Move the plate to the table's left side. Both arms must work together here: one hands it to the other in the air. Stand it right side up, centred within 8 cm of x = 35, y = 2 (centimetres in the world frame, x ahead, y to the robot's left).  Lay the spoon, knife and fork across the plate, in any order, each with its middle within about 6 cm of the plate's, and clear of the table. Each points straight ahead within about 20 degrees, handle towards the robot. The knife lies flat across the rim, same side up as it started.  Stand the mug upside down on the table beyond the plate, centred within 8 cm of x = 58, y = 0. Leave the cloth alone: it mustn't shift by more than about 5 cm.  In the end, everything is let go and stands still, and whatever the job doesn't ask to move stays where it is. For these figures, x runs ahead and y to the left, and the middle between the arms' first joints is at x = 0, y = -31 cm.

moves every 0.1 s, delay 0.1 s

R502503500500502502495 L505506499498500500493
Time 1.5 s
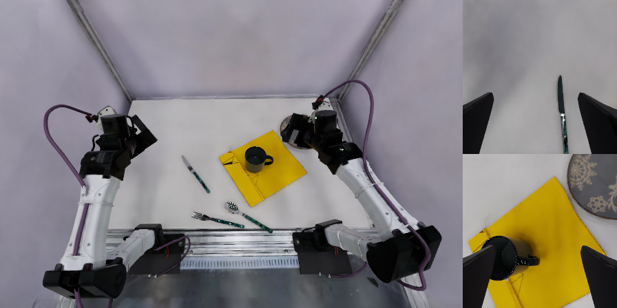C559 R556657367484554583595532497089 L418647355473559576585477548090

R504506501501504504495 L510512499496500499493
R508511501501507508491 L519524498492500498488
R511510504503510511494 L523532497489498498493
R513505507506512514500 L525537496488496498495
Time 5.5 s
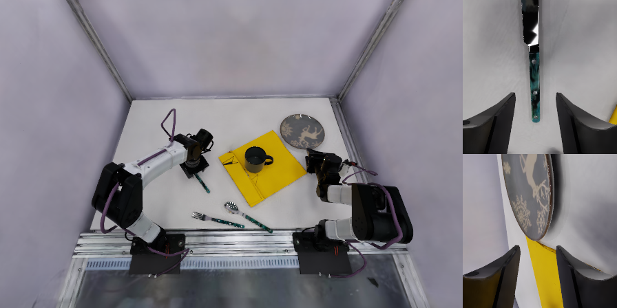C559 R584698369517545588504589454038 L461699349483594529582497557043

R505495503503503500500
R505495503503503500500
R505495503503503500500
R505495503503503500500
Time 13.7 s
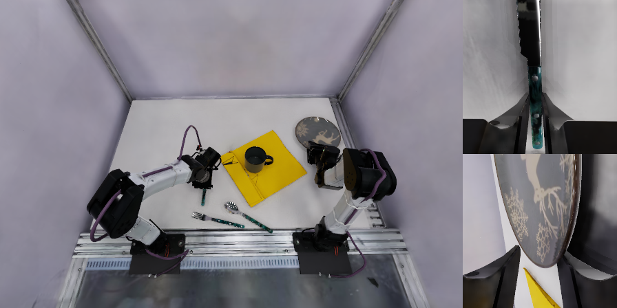C559 R591706384521543588503589455038 L470709338505595531599499488013

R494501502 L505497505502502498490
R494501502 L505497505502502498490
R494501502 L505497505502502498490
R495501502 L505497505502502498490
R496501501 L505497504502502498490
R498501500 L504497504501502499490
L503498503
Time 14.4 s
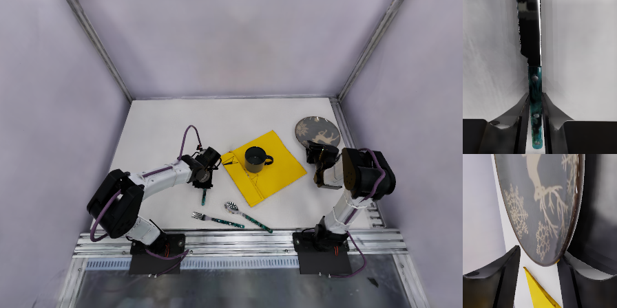C559 R590706385520543588503589455038 L471709338505595532599498488013

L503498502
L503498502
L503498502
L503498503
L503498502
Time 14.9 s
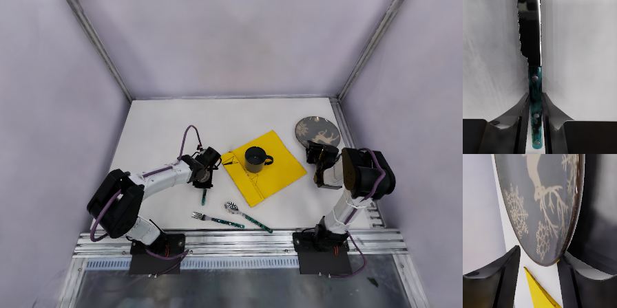C559 R590706385520543588503590456038 L471709338505595532599498488012

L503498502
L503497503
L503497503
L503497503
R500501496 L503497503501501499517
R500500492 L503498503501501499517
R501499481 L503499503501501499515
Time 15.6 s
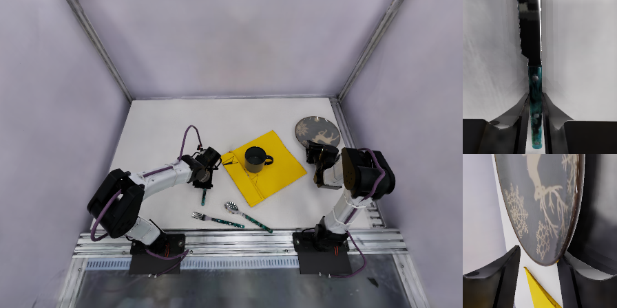C559 R590706385520543588503590456038 L471709338505595532599499487020

R502498470 L503500503
R509496463500503500500 L503497502
R516495464500506500500 L502494501
R529495472500511499500 L502481501
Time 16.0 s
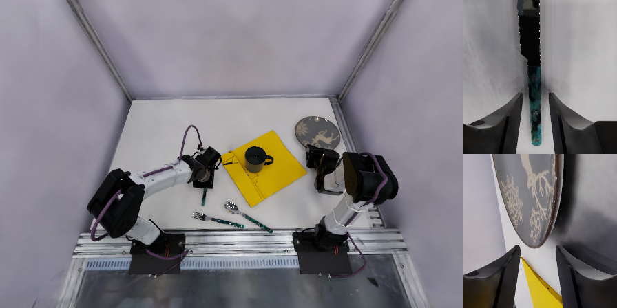C559 R589706378520543588502590456038 L471709338506594532599498487028

R537496477500515499500 L502468501
R534502485500514500500 L502456502
R527507489499512500500 L502450501
R518509492498508500500 L500459498
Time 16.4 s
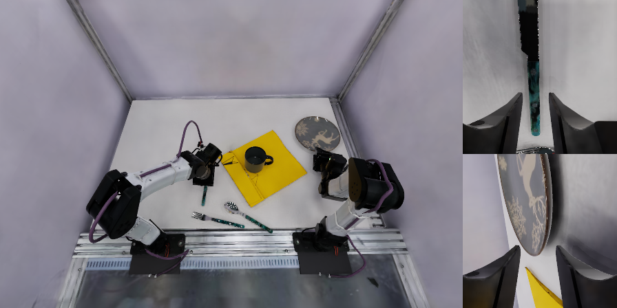C559 R597704374529541586498591458038 L472703340506594532599498487028

R512512494497506500500 L497470495
R510510498498504500500 L496480493
R510508504499504500500 L497485495
R510504510499504500500 L499486497
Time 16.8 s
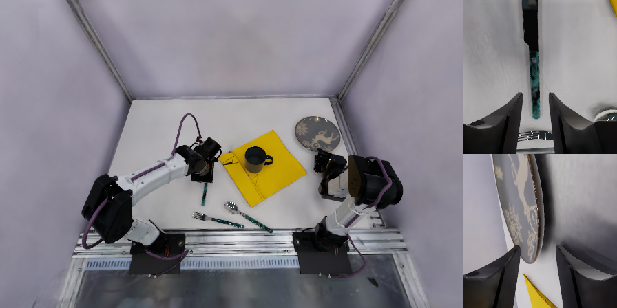C559 R599706374532542585497590457038 L471697339506595532599499487028

R510503508499503500500 L501486499
R509503507498503500500 L501487500
R507506505497503500500 L502487501
R507507506496503500500 L502487501502500498500
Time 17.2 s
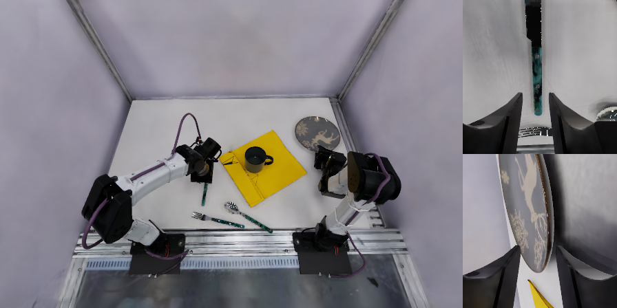C559 R600705378532540586497591459038 L471697339505595531599499487028

R507507506496503500500 L502487501502500497500
R507509504495503501500 L502487501502500497500
R506508505496503501500 L502487501502500498500
R506507505496502500500 L502487502502500498500
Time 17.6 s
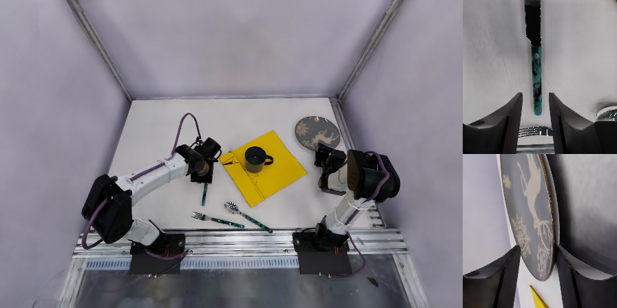C559 R601705380533540585497591459038 L471696338505595531599499486028

R505506503497502500500 L502487502
R504505501497502500500 L502487502502500498500
R504504499498502500500 L502487502502500498500
R504504499498502500500 L502488502
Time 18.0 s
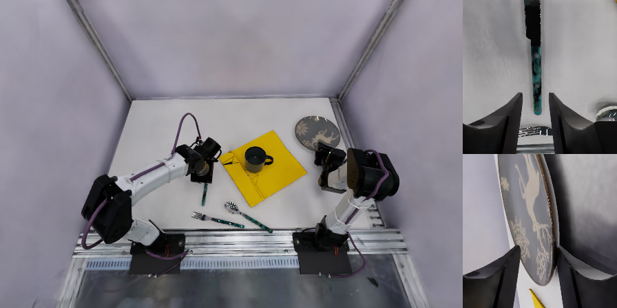C559 R602706382533541585496591458038 L471696338505595531599499486028

R504504499 L502488501
R504504499 L502489501
R504504498 L501491500
R504504498 L501491501
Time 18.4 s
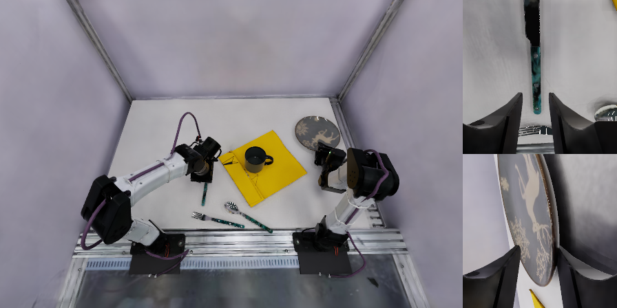C559 R602706382534541585496591458038 L471695339506595531599499486028

R503504498 L501491501
R503504498 L501492501
R503504498 L501494501
R503504498 L501495500
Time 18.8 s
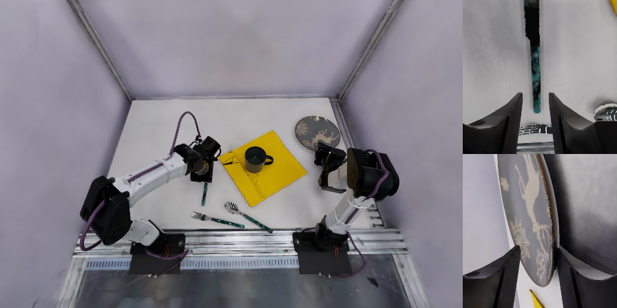C559 R602706382534541585496591458038 L471694339506595532599498486028

R503504498 L501495500
R503504498 L501495500
R503503498 L501495500
R501503499 L501495501
R500502499 L501495501
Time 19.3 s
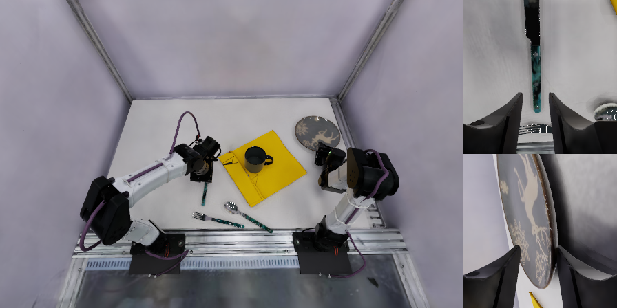C559 R602706382535541584496590457038 L471694339506595532599498486028

R500503499 L501497501
R500502499
R500503499
R499503498
R499502498
R499503498
R499503498
R499503498
R499503498498499500463
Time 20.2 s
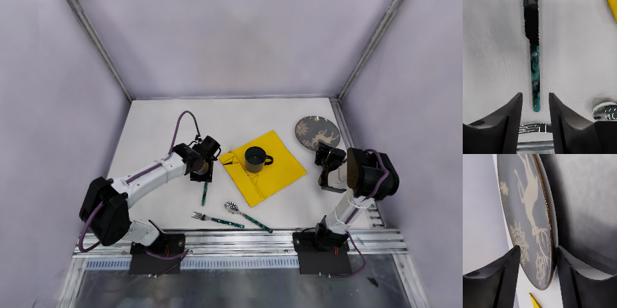C559 R603706382535541584496590457038 L471693339507594532599498486028

R499503498498499500463
R500502498500499500476
R500496501503499500495
R500497500503499500495
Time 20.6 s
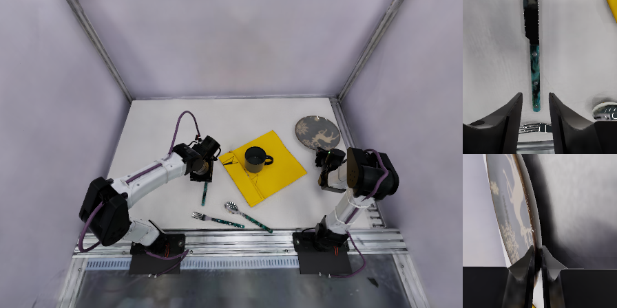C559 R602709381535545582495589454006 L471693339507594532599498486028

R499498500503499500495
R499498499
R499497499
R498489499503499500495
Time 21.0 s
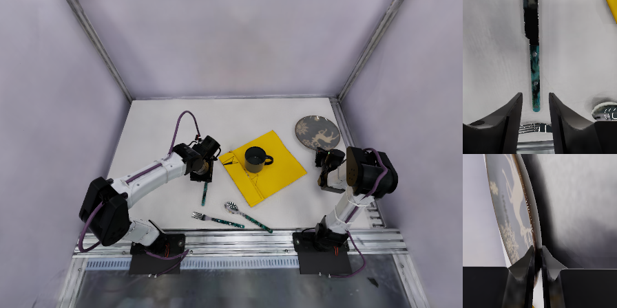C559 R602709381535544583495589455006 L472693339507594532599498486028

R496481498503498500495
R494466498505496500495
R491452499506495500495
R489442501509494499495
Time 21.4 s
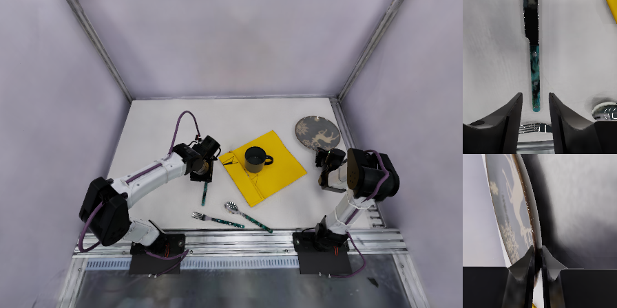C559 R602708380535547581495588452006 L472693339507594532599498486028

R488431504513493499495 L500499500
R486423509517492499495 L500499501
R485418512519491499495 L499498501500500499500
R488429515519492499495
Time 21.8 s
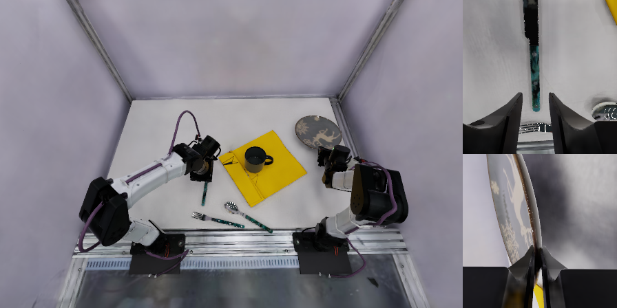C559 R600699377532549581495586449006 L472693339507594532599497486028

R491436517518493499495
R490431519519493498495 L497496504500500496507
R487420518520491498495 L494492508500499492507
R489419519522492498495 L493493508500499493505
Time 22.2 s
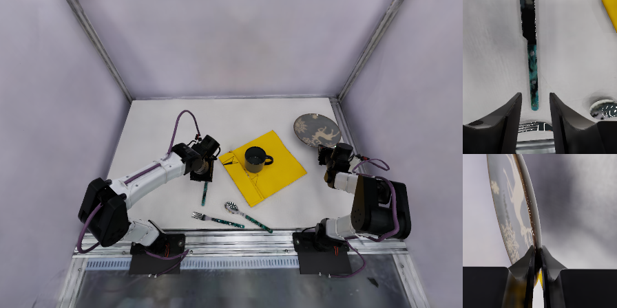C559 R598695375529551581496585448006 L472692339509594532599495486032

R491422522524493498495 L496495506500499495500
R490421521524493498495 L498496506500500494500
R478425518521487498495 L494489513499498487505
R479428517521487498495 L493489514500498488505
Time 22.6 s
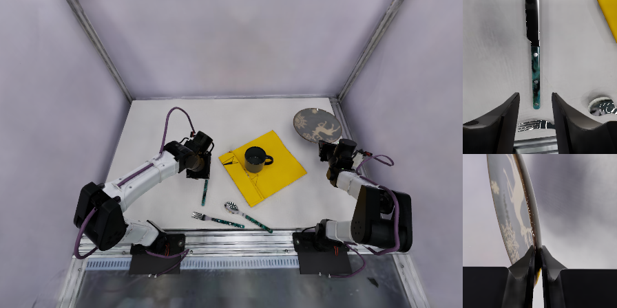C559 R596687376526549583497587450006 L470690341514594532599489488035

R482430518522489498495 L496490512501499491500
R475427518523485498495 L499485513501500487500
R465431516521480498495 L495480519501499481505
R468432516521481498495 L494482518501499483505
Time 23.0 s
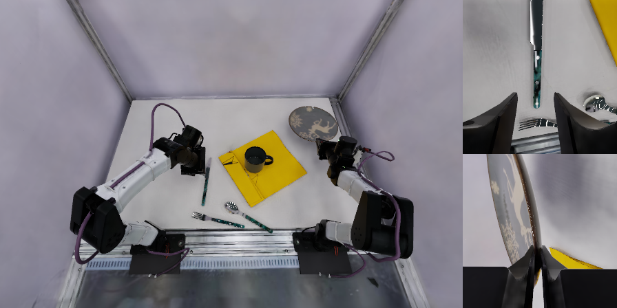C559 R592684377519549585501587450006 L467686344522592532597479491040

R474433516522484499495 L498487513502500488500
R469434516522482499495 L502484513501502485500
R476437515522485499495 L502488511501502487500
R464435515521479499495 L496480519501500482505
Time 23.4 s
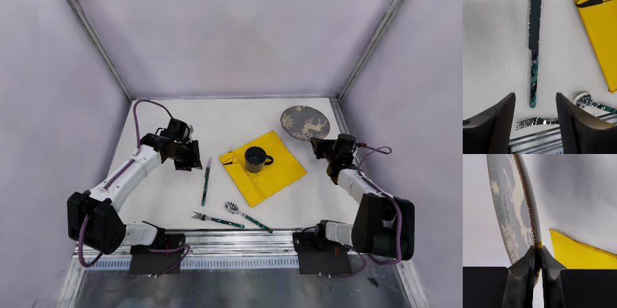C559 R585682377507550586506586450006 L464681348533588533594467495043

R470435515522482500495 L498487513500500486505
R461434515521478500495 L495482517500500481500
R468437514521482500495 L499489511499501486500
R460439513520477500495 L495485516498500481505
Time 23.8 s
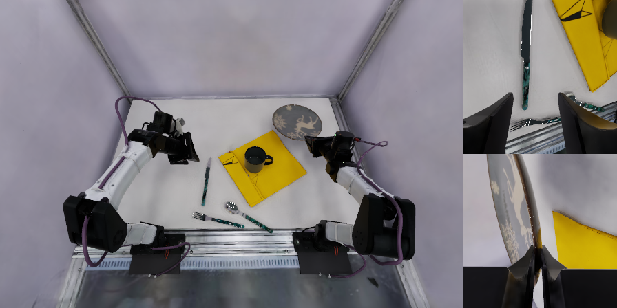C559 R578679378496549587512587452006 L461675353544582536589454497048

R452440512520473501495 L494482519498500478505
R459443511519477501495 L495487515497501481500
R453445510518473502495 L494484516498500479500
R450447508517472502495 L497482515498502477500
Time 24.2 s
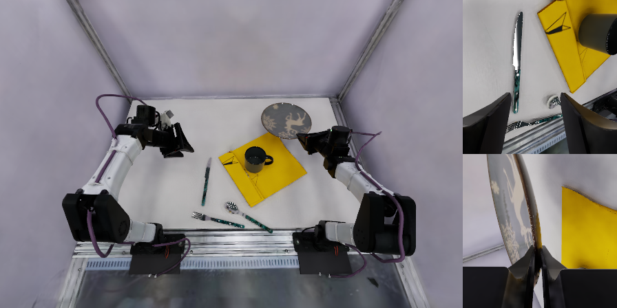C559 R568676379481548585519587455006 L457669359555574538580441500052

R459449509517476502495 L497485513498501480500
R454450507517473502495 L496485515498501480507
R450451505517471503495 L498485512498501480507
R458453506517475503495 L499488510498502483505
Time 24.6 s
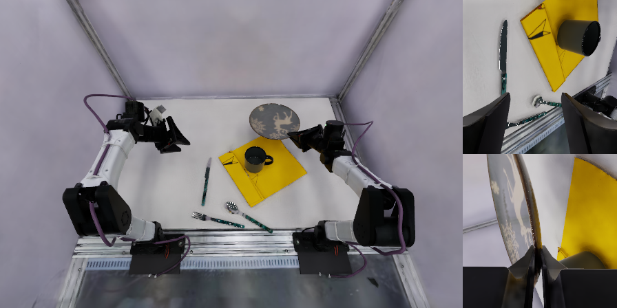C559 R559674380466549580527587458006 L454664363565565539570428502056

R452455504516472504495 L496486513498501482500
R449457501515470505495 L495485513498500480500
R457457503515474505495 L496487511498500483500
R452460501515472506495 L494489513497499481508
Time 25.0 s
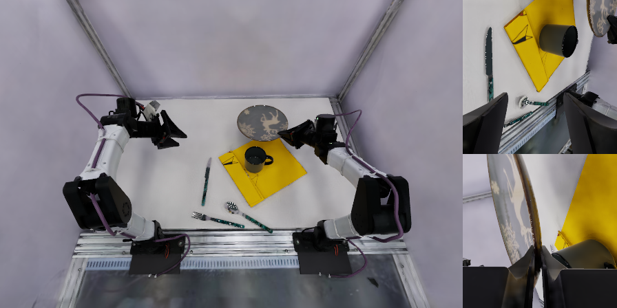C559 R548674381451550572535586464006 L452659367573555540560420502059

R449462498514470506495 L494489515497499479508
R456462499514474506495 L495492514497499481506
R452464498513471507495 L495500512498500484500
R450465495513469508495 L498505509499500487500
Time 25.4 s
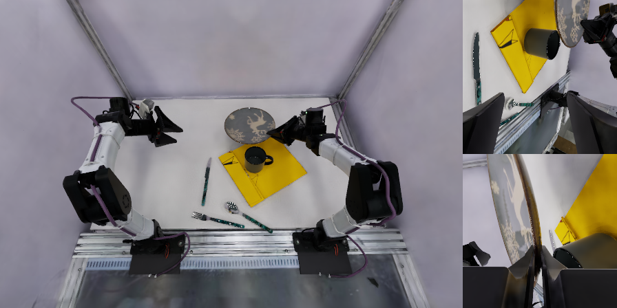C559 R537675382439551561541586470006 L449657370579547541549413505066

R459464497513473508495 L500505507500501489500
R454466494512471509495 L499507506499500491500
R453466491510470509495 L500509503498500493500
R459465493510473509495 L500511502496500493500
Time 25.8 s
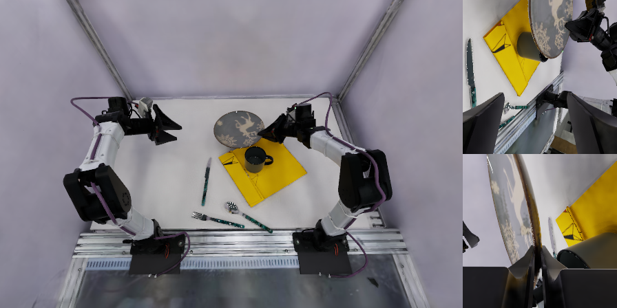C559 R527676382429551548547586478006 L449655372581541542545411502067

R459466491510473510495 L500511501496500494500
R465467488508475510495 L500510501496501494500
R467467489508476511495 L500510500496501494500
R469466490507477511495 L500510500496501494500
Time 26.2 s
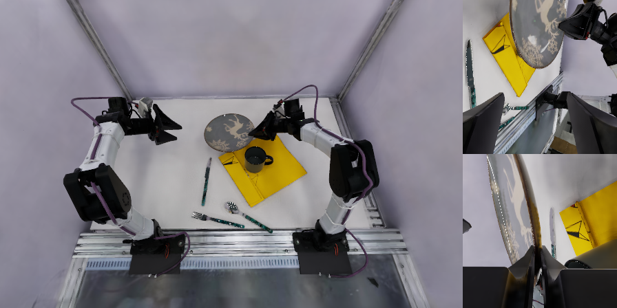C559 R518677383423552536551585486006 L449656372581541542544410502067

R474465488507480511495 L500510500496500494500
R477465488506482512495 L500510500496500494500
R479464488506483512495 L499510500496500494500
R480464488506483513495 L499510500496501494500
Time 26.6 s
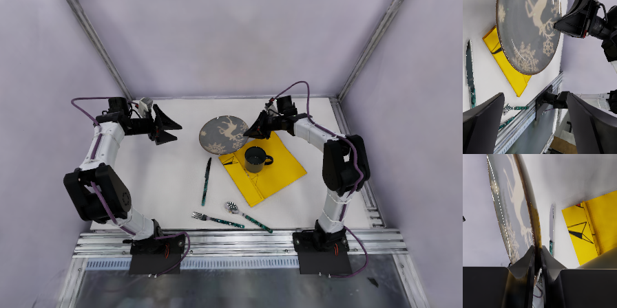C559 R513678383420553528553585491006 L449656372581541542544410502067

R479464489506483513495 L500510500496501494500
R479464488506483513495 L500510500496500494500
R480464488505484513495 L499509500496500494500
R483463488505485513495 L499510500496500494500
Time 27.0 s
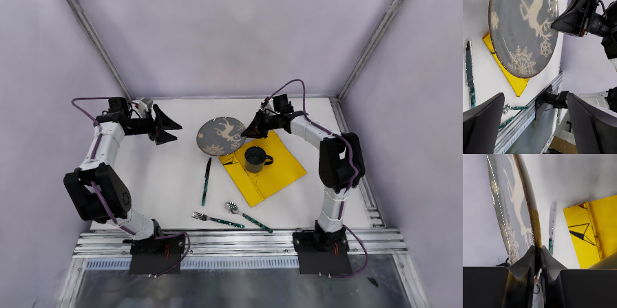C559 R510679384419553524553584494006 L449656372581541542544410502067

R485463488505487513495 L499509500496500494500
R488463488505488514495 L500509500496500494500
R488462489505488514495 L500510500496501494500
R488462489505489514495 L499510500496501495500
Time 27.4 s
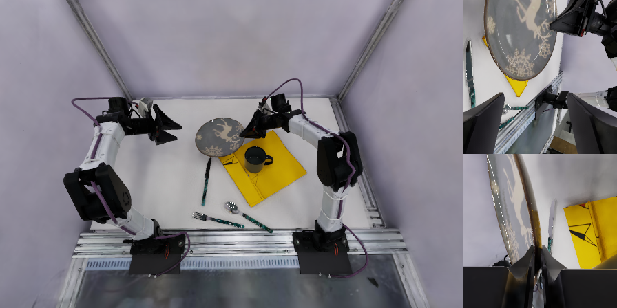C559 R509679383418554522554584495006 L449656372581541542544410503067

R488462489505489514495 L499510500496500495500
R488462489505489514495 L499509500496500495500
R488462489505489514495 L499509500496500495500
R488462489505489514495 L499509500496500495500
R488462489505489514495 L499509500496500495500
R488462489505489514495 L499509500496500495500
R489463490505489513495 L500509500496500495500
R490466491505490512495 L500508500497501496500
R492471491504491511495 L501503500499501497500
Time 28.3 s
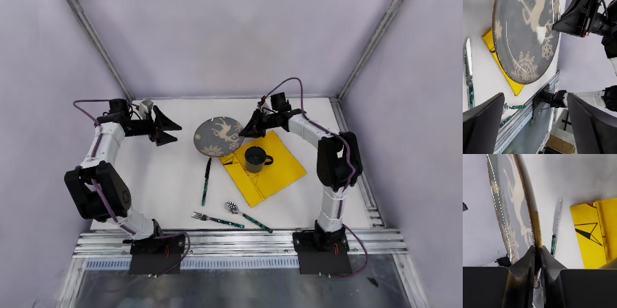C559 R508677383416551520551586498006 L449658372582540541541409505067

R494477490502493509495
R495480490502493508495
R496481490502494508495
R496480490502494508495
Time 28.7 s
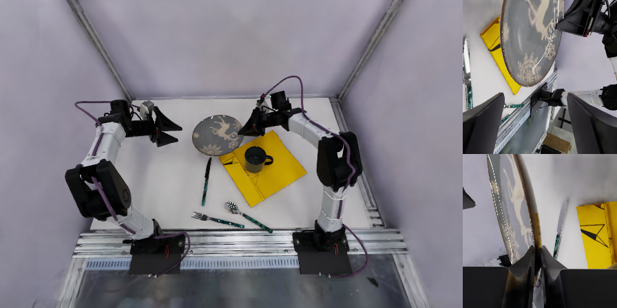C559 R507675383415549520549587500006 L449658372583539540540409506067

R496480490502494508495
R496481489501494507495
R496481489501494507495
R496482489501494507495
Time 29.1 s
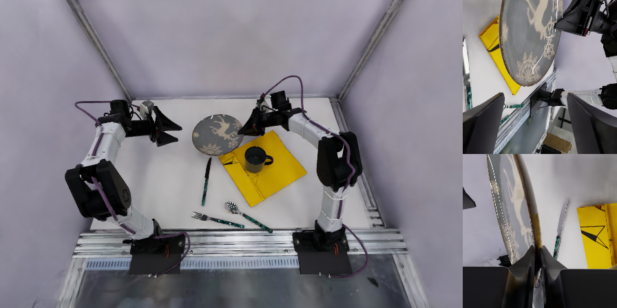C559 R507675383415548520549587500006 L449658372583538540539408505067

R496482489501494507495
R496481489501494507495
R496481489501494507495
R496481489501494507495
R496482489501494507495
R496482489501494507495
R497482490501494507495
R497483491501494506495
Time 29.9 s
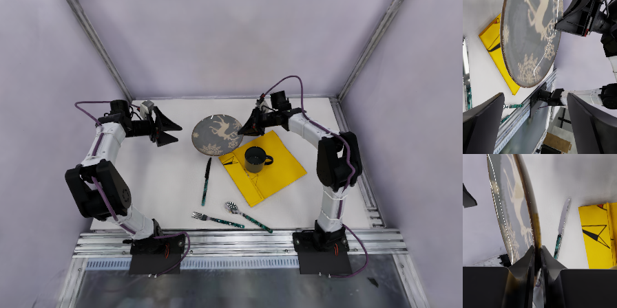C559 R507674383414548519549587501006 L449658372583538540539408505067

R497483491501495506495
R497484492501495506495
R497484492501495506495
R498484492501495506495
R498484492501495506495
R498484492501495506495
R498484492501495506495
R498484492501496505495
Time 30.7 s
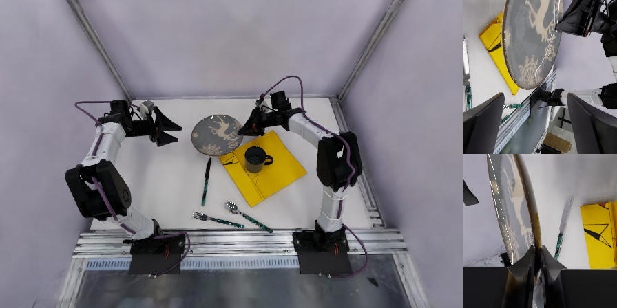C559 R506674383413547518548588501006 L449658372583538540539408505067

R498485493501496505495
R498486494501497504495
R499486495501497504495
R499486494501497504495
R499486494501497504495
R499486494501497504495
R498486494501497504495
R499486494501497504495
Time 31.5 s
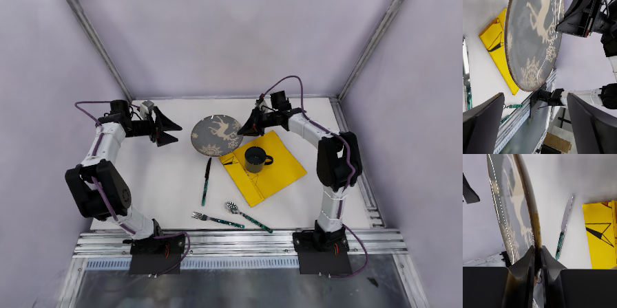C559 R506674382413546517547588501006 L449658372583538540539408505067

R499487495501497504495
R499487496502497504495
R499488496502498503495
R499488497502498503495
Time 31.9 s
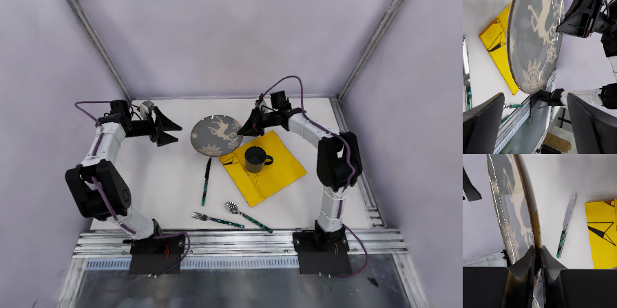C559 R506673382412545516546589501006 L449658372583538540539408505067

R500489497502498503495
R500489497502498503495
R500489497502498503495
R500489497502498503495
R500489497502498503495
R500490497501498502495
R500492498
R500496499
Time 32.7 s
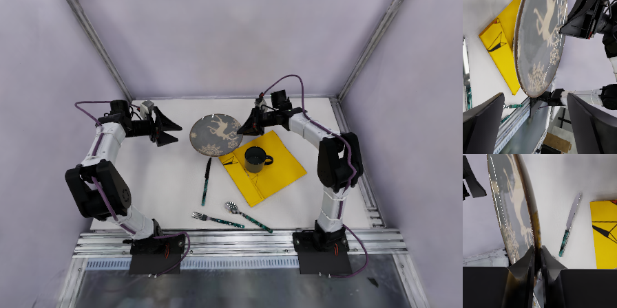C559 R506671381411543516544590503006 L449658372583538540539408505067

hold
hold
hold
L503504500
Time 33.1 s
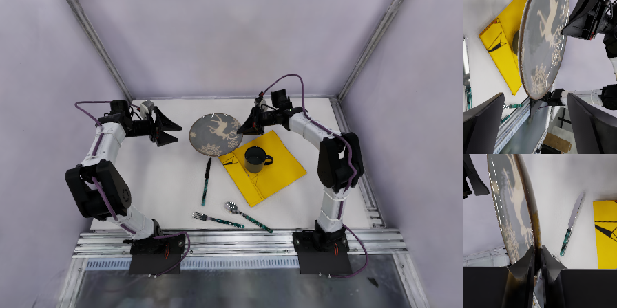C559 R505670381411542515543590504006 L449658372583538540539408505067

R501502500 L507507501
R501503499 L516514503
R501504499 L523516505
R501504499 L521512505503500502500
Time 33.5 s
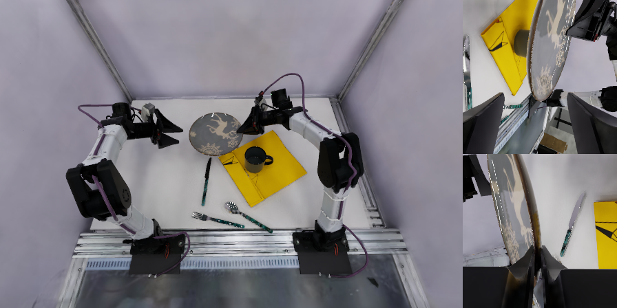C559 R505669381411542515543590505006 L450662372584538540538408509067

R501503499 L521508507504500503500
R501503499 L516503509506499503500
R501503499 L516503509506499503500
R501503499 L516502507505499503500
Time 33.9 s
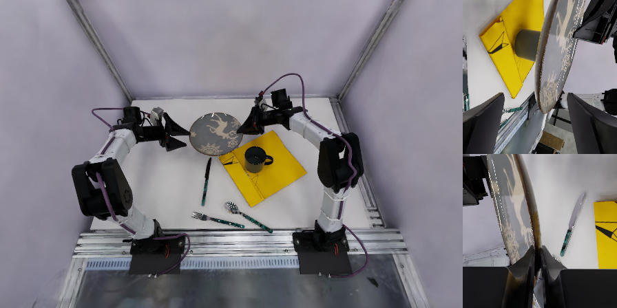C559 R505669381411542515543590505006 L456667372584538538537408510067

R501503499 L512498507505499504500
R501503500 L510497506505499504489
R501503500 L509497506505499503489
R501503500 L510498505505499503491
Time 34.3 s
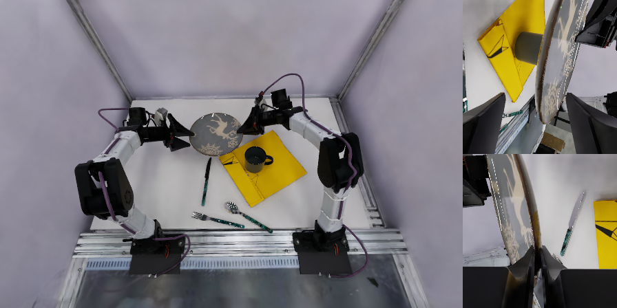C559 R505669381411542515543590504006 L459669373584538538537408509060

R501502500 L511499504504499503500
R501503500 L510498504505499503500
R501503500 L509497504505499503495
R501502500 L507496504505499503495
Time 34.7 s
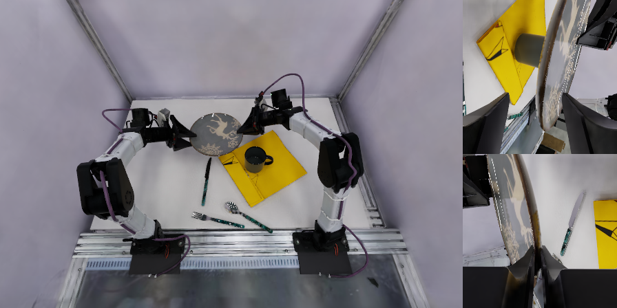C559 R505669381411542515543590504006 L461670374584538539537408509055

R501502500 L506494504505499503500
R501502500 L505494504505499503500
R501503500 L504494503504500503500
R501502500 L504494502504500503500
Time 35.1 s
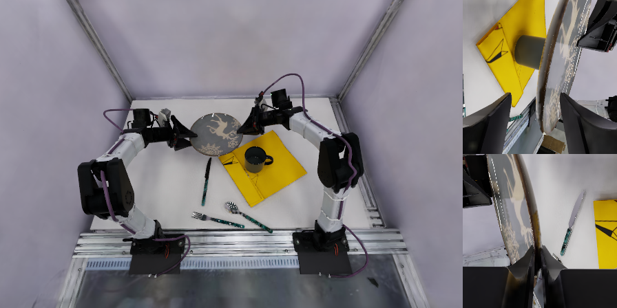C559 R505670381411542515543590504006 L461671374584538539537408509051

R500502500 L504494502504500503500
R500502500 L504494502504500503500
R500502500 L504494502504500503500
R501502500 L504494502504500503500
R501502501 L504494502504500503500
R501502501 L504494502504500503500
R500502500 L503494502504500503500
R500502500 L502493502504500502500
